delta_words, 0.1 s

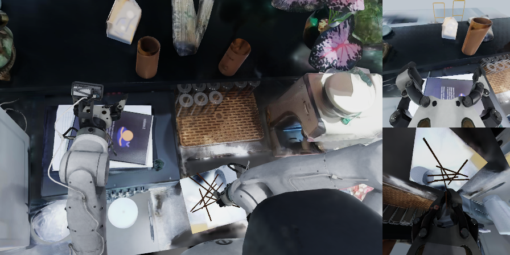R 293 956 133, -6 100 6, -70 0 -71, 3. L -101 777 388, 3 27 96, 100 -2 -3, 120. Camera 1072, 18 92 35, 98 -20 0

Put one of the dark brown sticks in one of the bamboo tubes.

R up 2 tipaway 0 close 3
